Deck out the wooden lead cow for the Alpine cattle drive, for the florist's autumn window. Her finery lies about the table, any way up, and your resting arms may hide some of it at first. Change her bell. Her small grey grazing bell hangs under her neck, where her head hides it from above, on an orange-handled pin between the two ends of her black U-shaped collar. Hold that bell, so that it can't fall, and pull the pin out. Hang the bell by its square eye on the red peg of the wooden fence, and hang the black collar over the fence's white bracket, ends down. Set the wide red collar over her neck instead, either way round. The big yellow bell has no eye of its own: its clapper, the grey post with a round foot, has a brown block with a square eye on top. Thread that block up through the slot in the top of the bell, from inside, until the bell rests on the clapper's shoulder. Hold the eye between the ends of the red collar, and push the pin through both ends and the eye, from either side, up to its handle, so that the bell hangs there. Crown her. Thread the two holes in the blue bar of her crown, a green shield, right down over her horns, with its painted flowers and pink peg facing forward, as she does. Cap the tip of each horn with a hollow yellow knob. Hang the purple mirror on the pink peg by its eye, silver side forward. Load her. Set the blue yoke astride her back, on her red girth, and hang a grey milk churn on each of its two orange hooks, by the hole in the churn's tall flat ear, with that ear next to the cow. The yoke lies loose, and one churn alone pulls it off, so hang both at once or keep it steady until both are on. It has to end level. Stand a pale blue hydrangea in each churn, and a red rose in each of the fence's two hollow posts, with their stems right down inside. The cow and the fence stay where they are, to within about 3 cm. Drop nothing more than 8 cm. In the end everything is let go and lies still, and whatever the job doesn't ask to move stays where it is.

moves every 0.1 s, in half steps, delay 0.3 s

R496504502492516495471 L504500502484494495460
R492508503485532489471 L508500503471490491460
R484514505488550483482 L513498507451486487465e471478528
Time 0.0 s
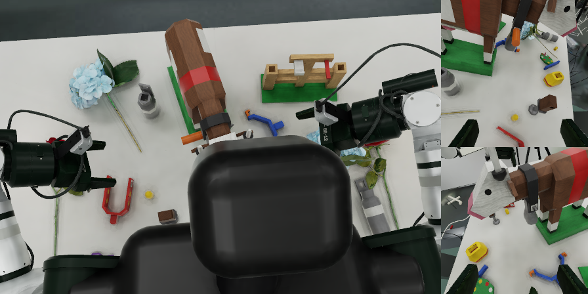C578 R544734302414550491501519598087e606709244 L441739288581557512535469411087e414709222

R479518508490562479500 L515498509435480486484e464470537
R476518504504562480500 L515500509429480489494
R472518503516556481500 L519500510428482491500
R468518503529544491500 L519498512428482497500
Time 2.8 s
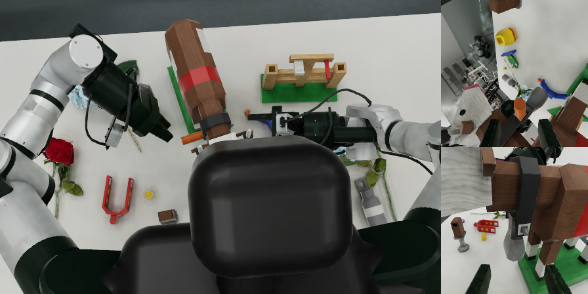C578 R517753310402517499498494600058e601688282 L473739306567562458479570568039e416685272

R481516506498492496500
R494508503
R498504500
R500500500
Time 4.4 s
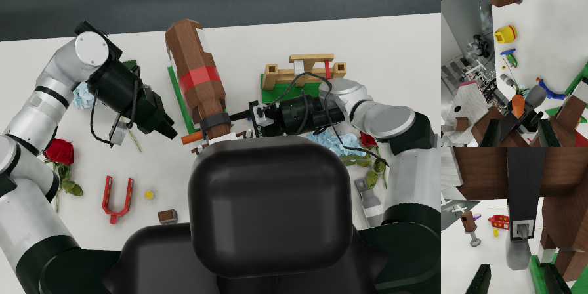C578 R508760311404522480480501598058e583694289 L475739307566562458477570567039e417685274

R478502496
R488500499
R494500499
R494498499e507504495
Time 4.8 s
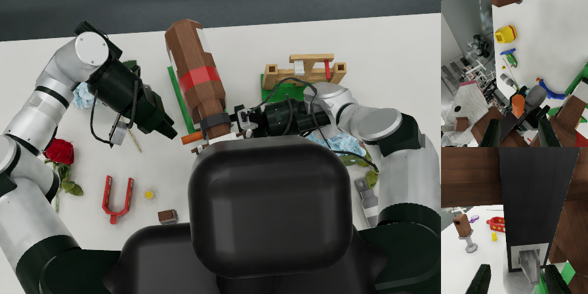C578 R500761309404521480480501598058e579696288 L475739307566562458477570567039e417685274

R496498500
hold
hold
hold
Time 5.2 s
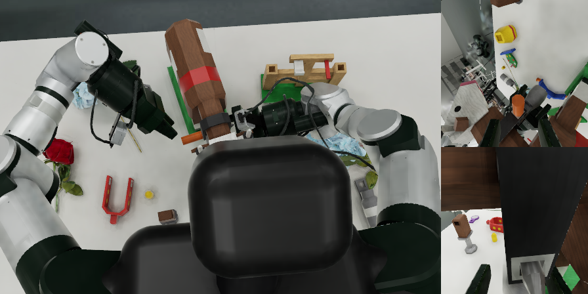C578 R499761309404521480479501598058e578696288 L475739307566562458477570567039e417685274

R500500500500500498460
R500500500500500498460
R500498502500500500460
R500498500500500500464
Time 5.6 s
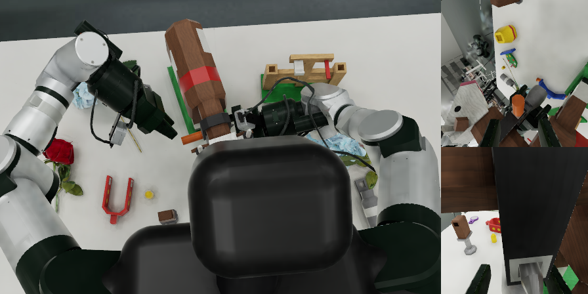C578 R499761309404521480480501598051e578697288 L475739307566562458477570567039e417685274

R498498500500500500464
R498500500500500500464
hold
hold
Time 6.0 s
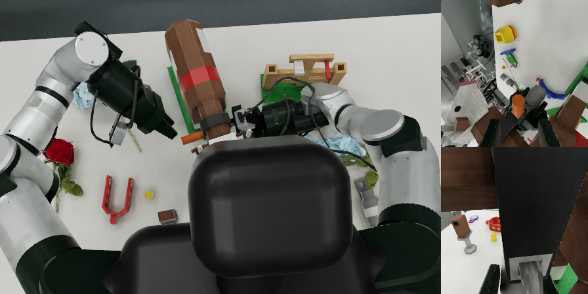C578 R499761309404522480480501598037e579696288 L475739307566562458477570567039e417685274

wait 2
L509508495
L519514490
L530524481
L532530477
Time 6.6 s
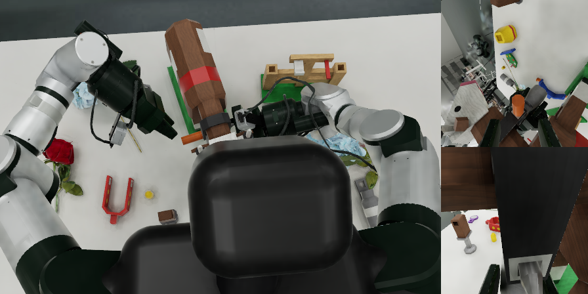C578 R499762309404522480480501598037e579696288 L475740307566562458477570567039e417685274

L528528478
L524522482
L515514487
L509508493
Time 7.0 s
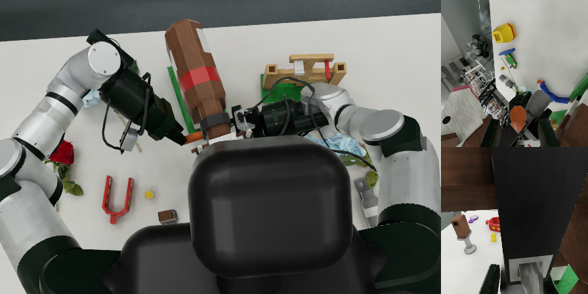C578 R499761309404522480480501598037e579696288 L481745304566562458477570568039e418688273

L502504496
hold
hold
hold
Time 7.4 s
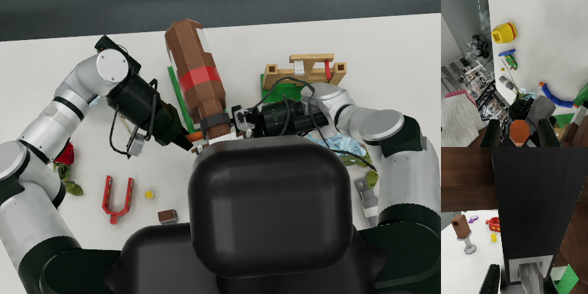C578 R499761309404522480480501598037e579696288 L483747302566562458477570568039e419689272

hold
L500500500500500500462
L500500500500500500462
L500500500500500500476
L500500500500500500484
L500500500500500500484
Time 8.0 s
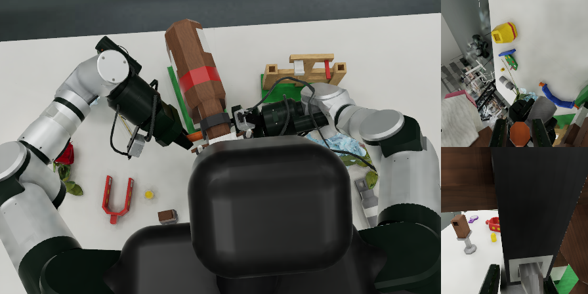C578 R499761309404522480480501598037e579696288 L483747302566562458477570567021e419690272

L500500500500500500484
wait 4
L488500497
L477500492
L461500486
L453500484
L449500483
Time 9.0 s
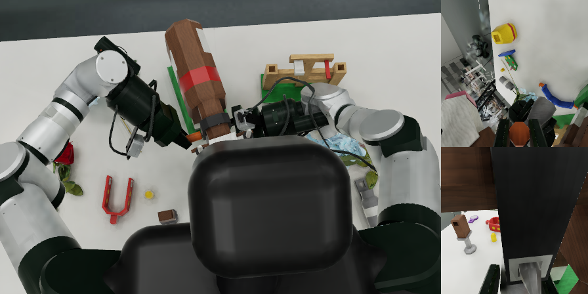C578 R499761309404522480480501598037e579696288 L482747302566562458477570568018e418689271

L451498483
L451498483
L451498483
L453498484
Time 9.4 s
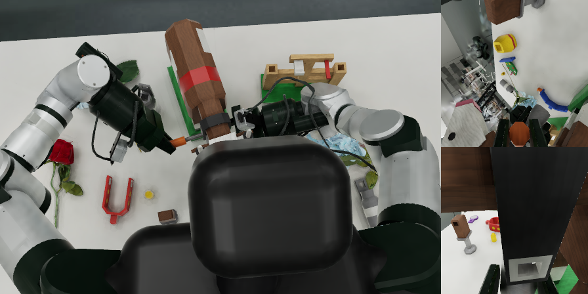C578 R499761309404522480480501598037e579696288 L473747299566562458477570568018e413688267

L455498484
L471498489
L484498495
L496498500
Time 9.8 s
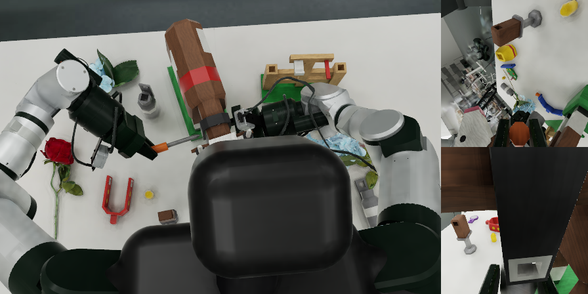C578 R499761309404522480480501598037e579696288 L463747295566562458477570567018e408686264

hold
hold
hold
hold
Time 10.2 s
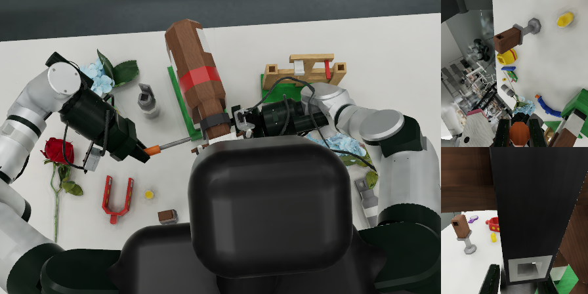C578 R499761309404522480480501598037e579696288 L460747294566562458477570567018e406685262

L491506493506492505490
L479514484509486511490
L459526464512478519490
L452532455518472522490
L441538442520468526490
L438540436522464526490
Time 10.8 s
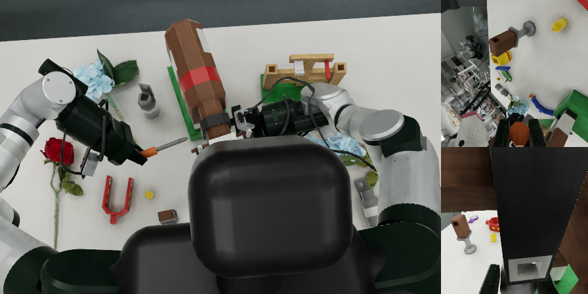C578 R499761309404522480480501598037e579696288 L457749292565568466468565569018e401682256

L436544430522464526490
L435546424520466526490
L437546422518470524490
L439548420514470523490
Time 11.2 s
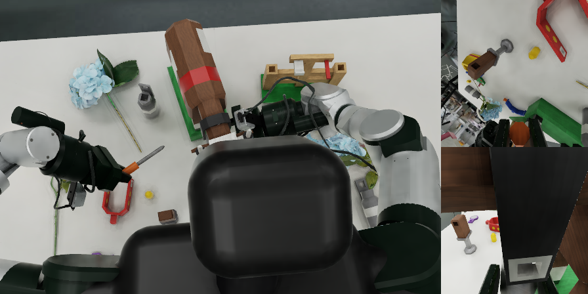C578 R499761309404522480480501598037e579696288 L445757283557582495440546566018e390671238

L454538434510478517490
L469528449509486511490
L471524461507488511490
L475524462507490509490
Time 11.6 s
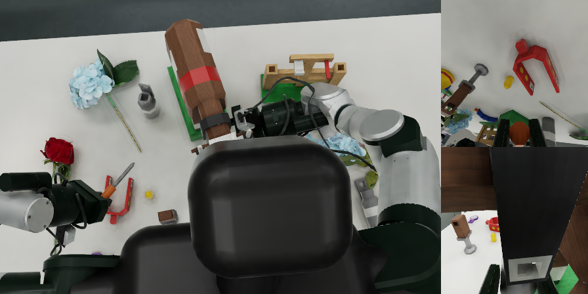C578 R499761309404522480480501598037e579696288 L432766269540590518420525555018e386659227

L474528459509488509490
L466532455509484509490
L449548439509480513490
L438562430511478515490
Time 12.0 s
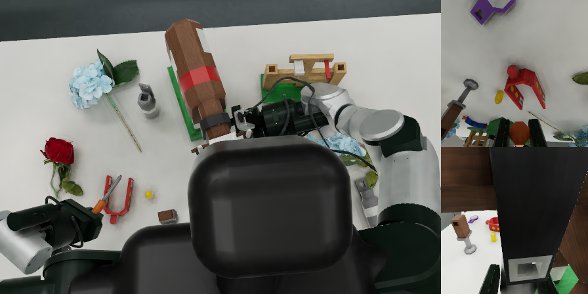C578 R499761309404522480480501598037e579696288 L426771262531591527414515549018e387660218

L435572426509480513490
L436574432509484511490
L458554454505492507490
L480536474
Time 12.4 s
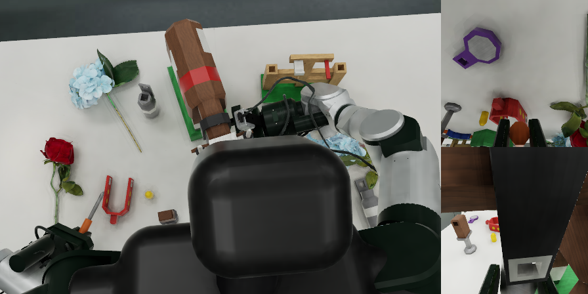C578 R499761309404522480480501598037e579696288 L416782250519591537407504538018e393669199

L492514499
L498504498
hold
hold
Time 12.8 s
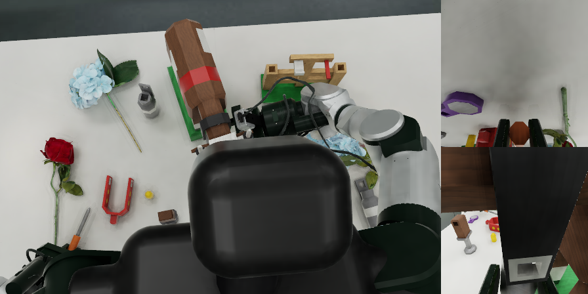C578 R499761309404522480480501598037e579696288 L408792242513590541406499533018e397675194

hold
L502502500
L502504500
L502506500
L500504502
L500506502
L500506502
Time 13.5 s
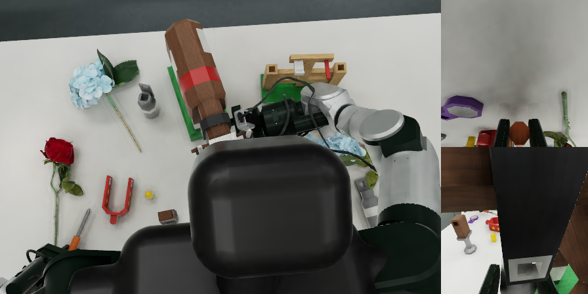C578 R499761309404522480480501598037e579696288 L408792241513590541406499533018e398676194

L502506502
L502506502
L502506502
L502506502500498498490
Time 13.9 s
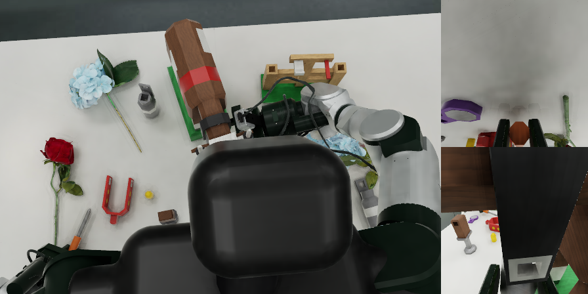C578 R499761309404522480480501598037e579696288 L408793241513590541406499533018e398677195

L500506502
L500506502
L500504502
L500504502
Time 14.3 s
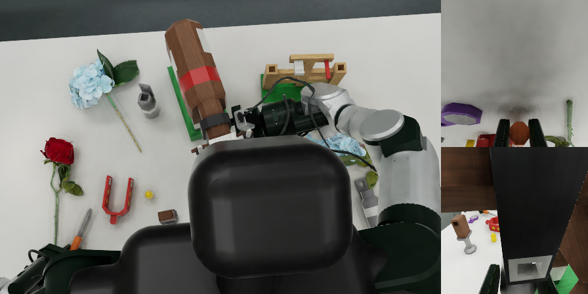C578 R499761309404522480480501598037e579696288 L408795241514590541405500532018e398678195

L500506502
L500506502
L502504502
L502504502
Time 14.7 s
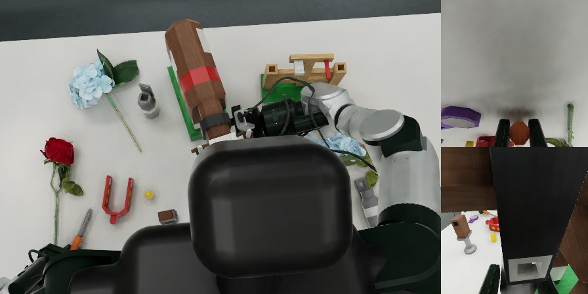C578 R499761309404522480480501598037e579696288 L408796241514590541405500532018e398679196

hold
hold
hold
hold
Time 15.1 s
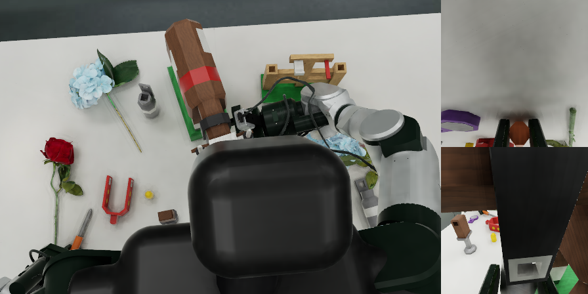C578 R499761309404522480480501598037e579696288 L408796242514590541405500532018e398679196

R506506499500500496490 L500500500500500500520
R510514497503500494490 L500500500500500500520
R522526496505500486490 L500500500500500500516
R531538495506500480490
R534526497503500486490 L498492496
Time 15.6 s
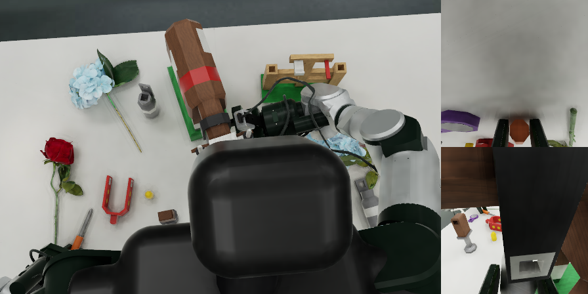C578 R499762309405523480480501598037e579696288 L408796242514590541405500532028e398680196

R532510501503500494490 L499486494
R536502503501502494490 L495472486
R540500502497504494490 L494460481
R552498507495508488490 L519464488497516510500
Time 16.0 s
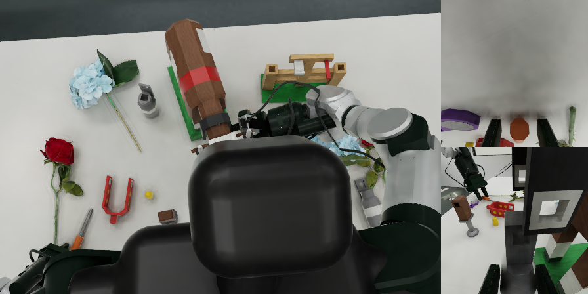C578 R506768308408534481480499598037e584694288 L408795241514590541405500532036e398678195

R559500511493512483490 L550472499496534520500
R579496519488524473490e577448491 L557484511499548528500
R590494524485536463490e585430488 L545492516499558536500
R592488530490546461490 L534496519498560540500
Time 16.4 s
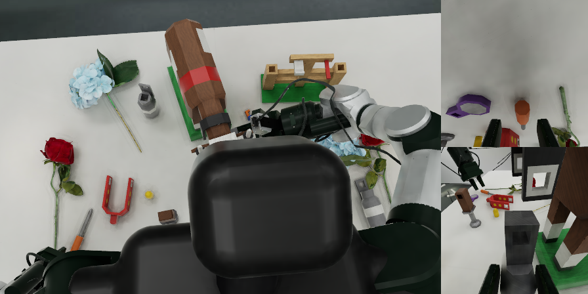C578 R514768309409540484485503599037e590689288 L410789239512591539409495540036e399674191

R584488528492550461490 L530496519500560540500
R580490527495556463490 L526498518500560542500
R574488529499562468490 L527500516500560542500e538538481
R564488524506564476490 L524500518504560543500e542538478
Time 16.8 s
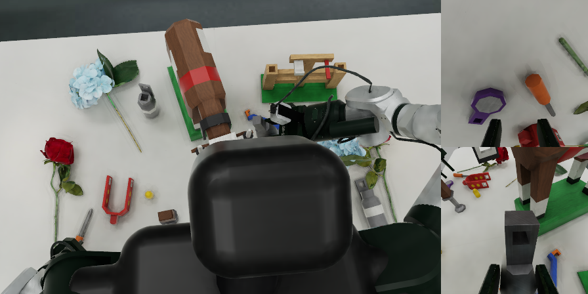C578 R532768315422562504515513598037e606677285 L418788242502594534438475574036e404678185

R556490521512564481490 L521500516506558543500
R552492521515564489490 L519500514506558543500
R546490522520564496490 L519500514508558543500
R544494520526568502490 L515502509510558545500e549522474
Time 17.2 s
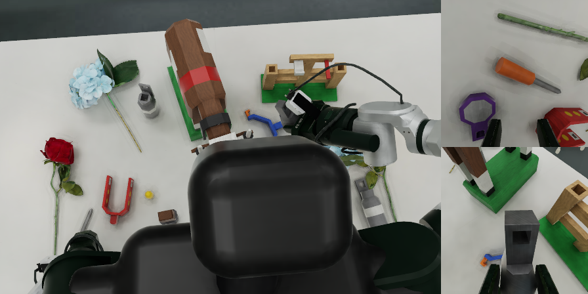C578 R549767322451577540564501577037e617673274 L423788245485591538494460592036e412685181

R543494518530570507490 L515504507510558545500e553518471
R543496518535570511490 L512504503510556543500
R539496518539568516490e443610402 L510504503512558541500
R532502519533556515490e435594420 L510504501514558539500
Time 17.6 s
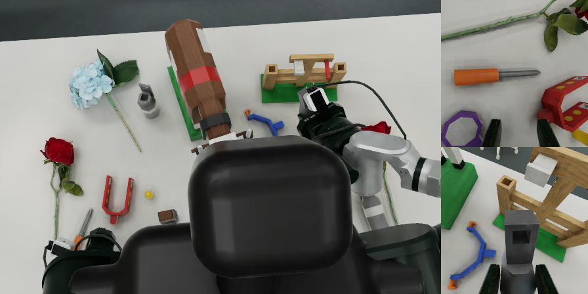C578 R558765327475569568590490543037e620686259 L426788249477583552540460582036e419689178

R530504525529548515490 L510506499516556540500e531508487
R518502526517526508490 L508506501516558540500e493508511
R505504516504508500490 L510506501518564540500
R503500512 L510504505521566536500
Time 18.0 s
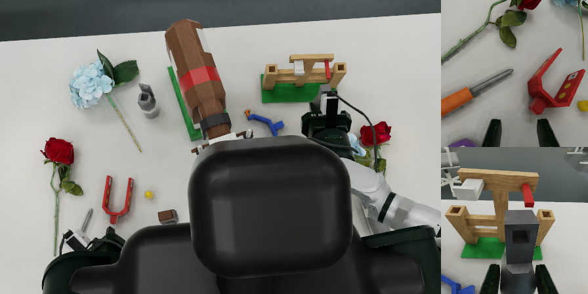C578 R565765331504547588600495498037e611705244 L428788251480569570580470552036e425692176

R499498506 L512504505523566534500
L508502505516548524500
L504502502509528513500
L502500502503512506500
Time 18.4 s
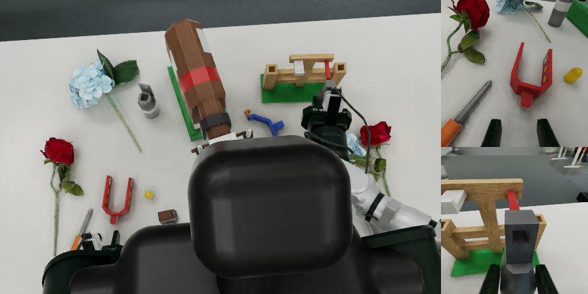C578 R567765334510544589599497490037e606709243 L431788251498554584599491508036e419694181

hold
hold
hold
hold
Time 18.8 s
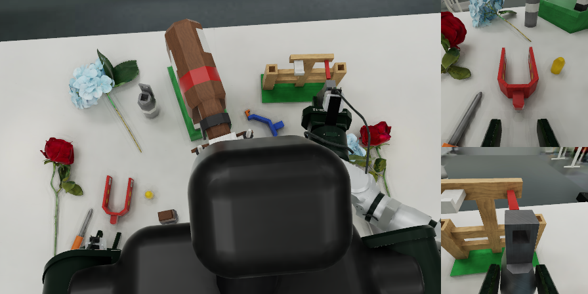C578 R567765334510544589599497490037e606709243 L432789252509550586599500490036e415695187

R500496502500496500490
R500494504502492498490
R502496502502494498490
hold
hold
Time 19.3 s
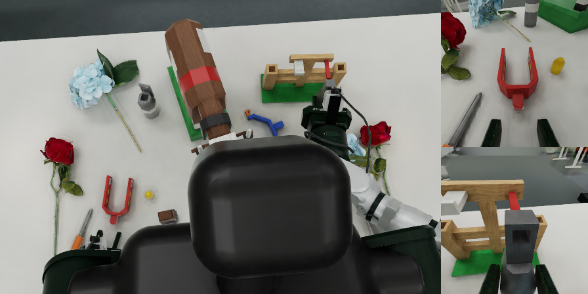C578 R566765335508543590600497492037e606709243 L431789252509550586599500490036e415695187

R500504500
R502504502
R500502504
R499500506
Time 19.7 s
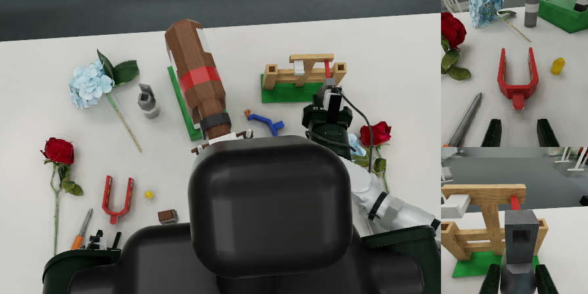C578 R566764335507542590600497494037e607708243 L431789252509550586599500490036e415695187

R499500508
R499502508
R499502506
R500500504
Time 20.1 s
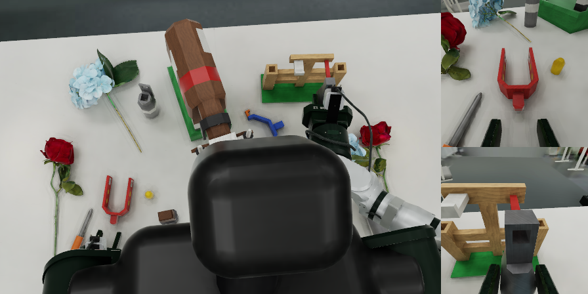C578 R566765336507543590600496494037e607708244 L431789252509550586599500490036e415695187

R499500506
R499500508
R499502508
R499502506
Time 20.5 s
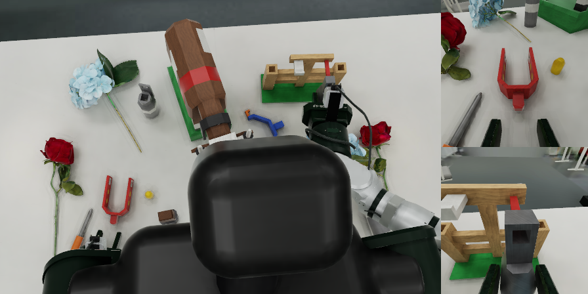C578 R566765337507543590600496494037e607708244 L431789252509550586599500490036e415695187

R500500504
R499500506
R499500508
R499502508
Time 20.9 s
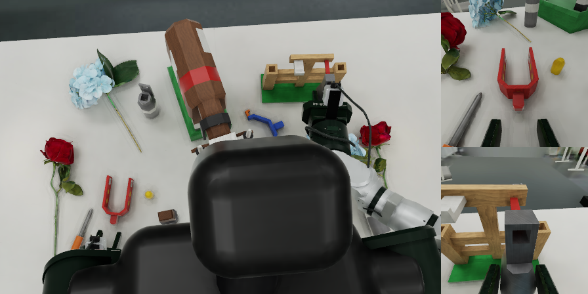C578 R566765338507543590600496494037e606708245 L431789252509550586599500490036e415695187

R499502506
R499502506
R499500506
R497500506
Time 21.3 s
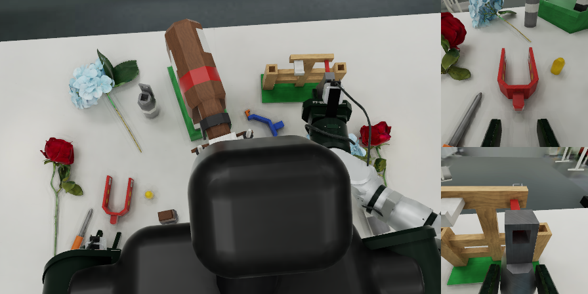C578 R566765339507543590600496494037e606709246 L431789252509550586599500490036e415695187

R497500506
R499502508
R499502508
R499500508
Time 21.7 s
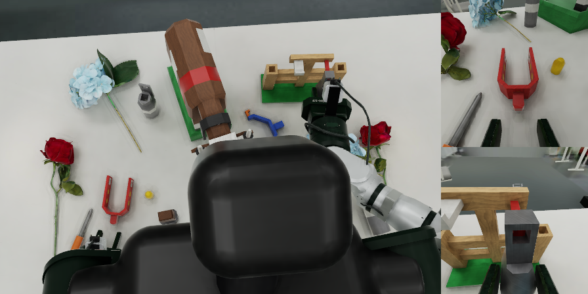C578 R566765340507543590600496494037e606709247 L431789252509550586599500490036e415695187

R499500506
R499500506
R499502506
R499502508
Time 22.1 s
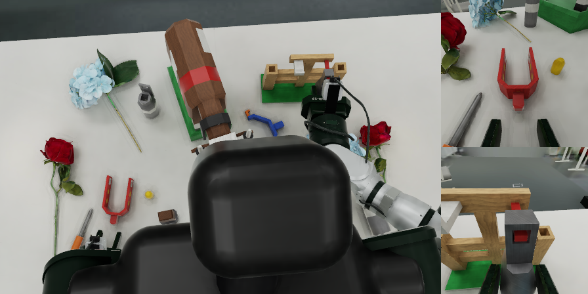C578 R566766342507543590600496494037e605709248 L431789252509550586599500490036e415695187

R499502508
R499500508
R499500506
R499500506
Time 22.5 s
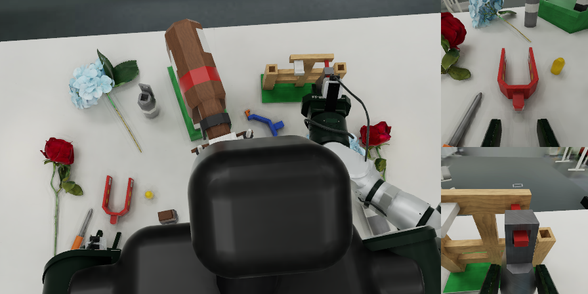C578 R566766343507543590600496494037e605709248 L431789252509550586599500490036e415695187

R499500506
R498500504
hold
hold
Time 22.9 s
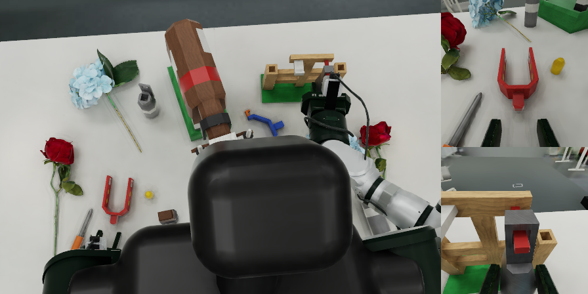C578 R566766344507543590600496494037e604709249 L431789252509550586599500490036e415695187

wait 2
R500500500500500500540
R500500500500500500540
R500500500500500500540
R500500500500500500522
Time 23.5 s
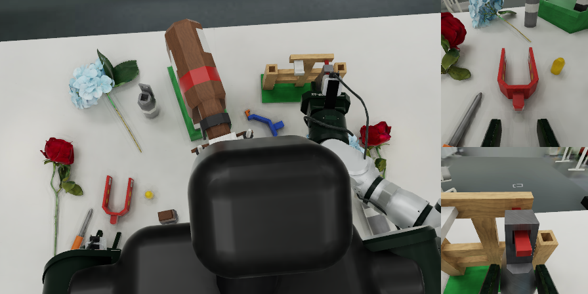C578 R566766344507543590600496494040e604709249 L431789252509550586599500490036e415695187

R501496492500500500508
R499494486
R501488470
R500482458
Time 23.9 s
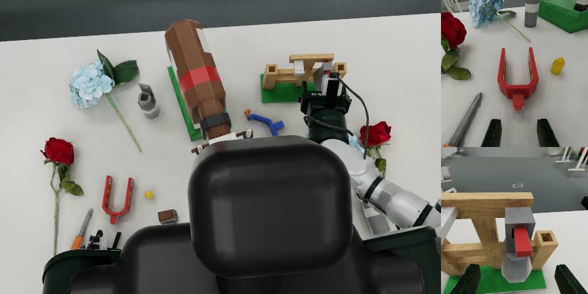C578 R566766344507542590600497494083e604709249 L431789252509550586599500490036e415695187

R484472450486496499500
R471464449472492497500
R456448458462490497500
R447442463458488496500
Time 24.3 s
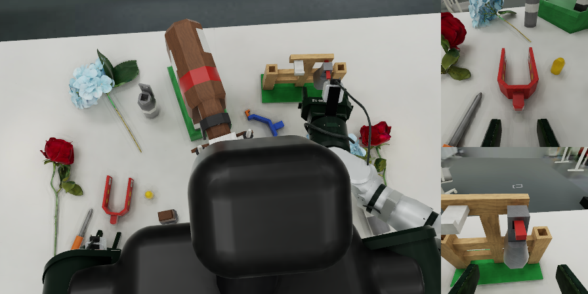C578 R565763338507544589600496494084e607708247 L431789252509550586599500490036e415695187

R436430470458486498500
R434426472456486498500
R430422479458488496500e452498584
R427424485462488497500e434500588
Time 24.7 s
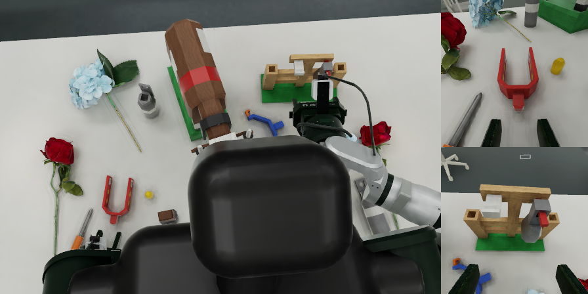C578 R556754329503568573600492503084e610702254 L431789252509550586599500490036e415695187

R433436488470490499500
R446446495476492500500
R454458494476494498500
R456458496478496498500e463446573
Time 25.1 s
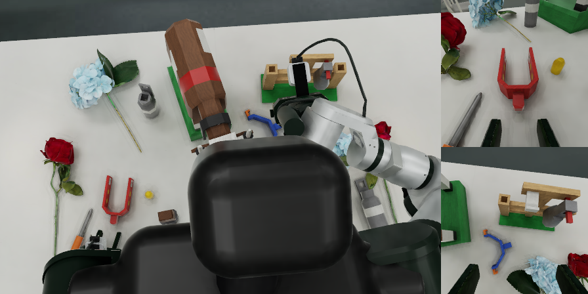C578 R542738323500588547598492515084e600699273 L431789252509550586599500490036e415695187

R454460496480496498500e473424578
R458458498480494496500
R448456495476492496500
R438452494474492496500
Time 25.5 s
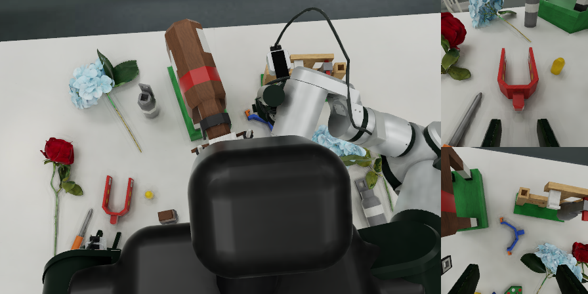C578 R533731321499594533598494520084e591694285 L431789252509550586599500490036e415695187

R421448491470492495500
R409448484466492495500
R401470467470492497500
R398494452474494498500
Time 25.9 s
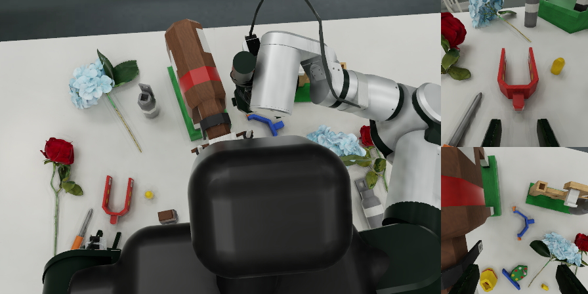C578 R521722319500599515596496526084e580680297 L431789252509550586599500490036e415695187

R432514456482496496500e435478504
R467518471494498497500e476478504
R493514489
R500506496
